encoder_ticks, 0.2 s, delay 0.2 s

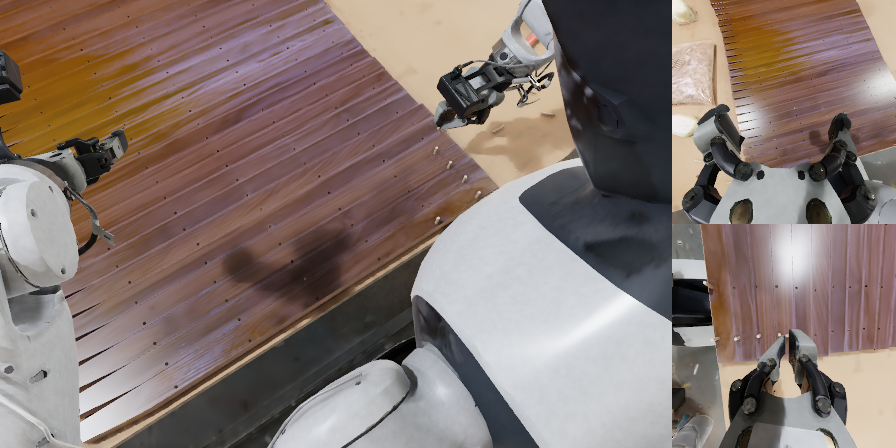R joints 39 -16 -46 -116 -29 -41 22, 363 -200 99, 14 59 -79, 99 -4 14, 4. L joints 67 -22 -108 -122 11 12 -75, 453 348 341, 77 -21 -60, -26 -97 1, 120. Camera 10 274 807, 37 -26 -89, -56 -83 1
2487,1864,1529,732,1713,1577,2301,4,2806,1798,824,663,2168,2188,1190,120

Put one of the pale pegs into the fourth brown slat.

2290,1825,1553,742,1706,1756,2024,0,2806,1798,824,663,2168,2188,1190,120
